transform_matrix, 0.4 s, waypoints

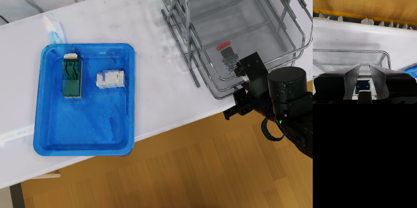R 404 -222 78, 62 10 -78, -15 99 1, 22. L 248 253 249, 99 0 -15, -1 100 -3, 86. Camera 278 34 749, 22 -7 -97, -32 -95 0
right matrix: -0.771 -0.154 0.618 0.404 -0.115 0.988 0.103 -0.222 -0.627 0.008 -0.779 0.078; gripper: 0.022
left matrix: -0.148 -0.008 0.989 0.248 -0.035 0.999 0.003 0.253 -0.988 -0.034 -0.148 0.249; gripper: 0.086

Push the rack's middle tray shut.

right matrix: -0.769 -0.154 0.621 0.396 -0.118 0.988 0.099 -0.223 -0.629 0.002 -0.778 0.079; gripper: 0.051
